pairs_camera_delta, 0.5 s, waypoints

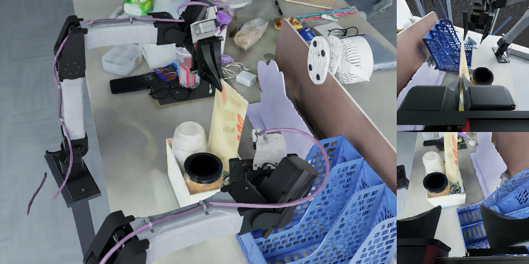R 125 102 1083, -8 -40 91, 100 -7 6, 87. L 56 -114 1230, 45 63 -63, -89 30 -34, 3. Camera 1034, 0 -76 -65

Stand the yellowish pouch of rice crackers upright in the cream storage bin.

R: position x=+0 y=+0 z=+0 rotation rx=-0.1 ry=-0.3 rz=-0.2 grip=+1 | L: position x=+4 y=+9 z=+20 rotation rx=-1.7 ry=-1.4 rz=+1.7 grip=-3
